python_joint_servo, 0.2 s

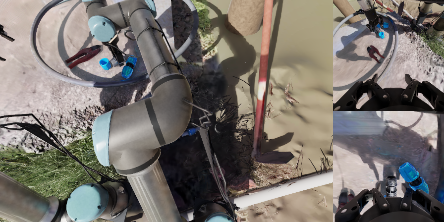R joints 120 -44 43 -88 -85 -104, 604 311 393, -7 6 -100, -72 -69 1, 71. L joints 131 -62 49 -72 -110 -48, 471 681 561, 14 -32 -94, -99 -2 -14, 88. Camera 100 -105 1033, 39 18 -90, 20 -97 -11
right.servo_j([2.098, -0.773, 0.757, -1.532, -1.485, -1.811])
right.gripper.move(0.071)
left.servo_j([2.280, -1.082, 0.859, -1.250, -1.913, -0.841])
left.gripper.move(0.088)

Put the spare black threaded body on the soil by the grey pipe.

right.servo_j([2.099, -0.772, 0.762, -1.540, -1.485, -1.807])
